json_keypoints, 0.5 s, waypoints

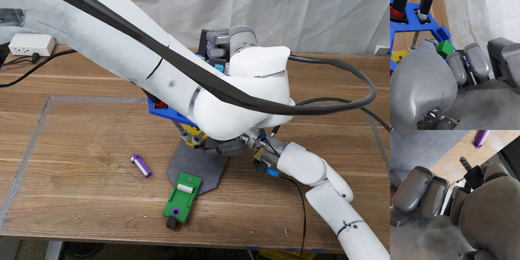R 531 24 108, -20 85 -48, -97 -23 0, 23, tips -28 -151 233, -28 -187 237, -7 -141 131, 15 -145 126, 32 -144 124. L 519 22 378, 42 78 -47, 89 -45 4, 20, tips -47 146 236, -46 174 236, -18 134 146, 1 139 144, 16 150 121. Camera 2 10 853, 61 3 -79, 5 -100 1
{"right": {"points": [555.2, -78.6, 166.5, 551.6, 28.5, 108.4, 510.1, 18.5, 108.4], "thumb": [-28.1, -151.3, 232.8], "index": [-28.0, -187.0, 236.6], "middle": [-6.7, -140.7, 131.4], "ring": [15.2, -145.2, 126.4], "little": [31.7, -144.2, 124.2]}, "left": {"points": [469.4, -71.5, 434.7, 537.0, 12.6, 378.5, 501.5, 30.7, 377.0], "thumb": [-47.2, 146.0, 235.8], "index": [-45.9, 174.0, 236.2], "middle": [-17.5, 134.4, 146.0], "ring": [1.3, 138.5, 143.5], "little": [16.1, 149.7, 121.4]}}

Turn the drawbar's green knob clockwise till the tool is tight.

{"right": {"points": [555.2, -78.3, 166.7, 541.0, 26.0, 108.3, 521.5, 21.4, 108.2], "thumb": [-28.5, -150.6, 233.2], "index": [-27.9, -186.5, 236.5], "ring": [15.2, -145.2, 126.3], "little": [31.7, -144.1, 124.4]}, "left": {"points": [452.0, -60.7, 434.3, 526.9, 15.1, 378.2, 511.2, 27.5, 377.5]}}
